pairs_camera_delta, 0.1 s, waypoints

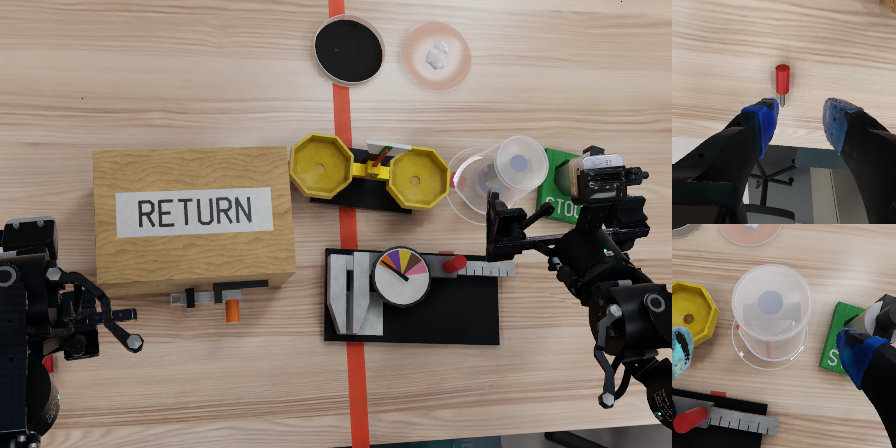R 210 -37 837, -24 -60 77, 97 -10 22, 89. L -274 115 767, -19 32 93, 97 -10 23, 29. Camera 873, 20 -20 -96

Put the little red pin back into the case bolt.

R: position x=-2 y=+0 z=+0 rotation rx=+0.5 ry=-0.4 rz=-0.3 grip=-1 | L: position x=-13 y=+3 z=+0 rotation rx=-4.6 ry=+0.6 rz=-0.7 grip=+1
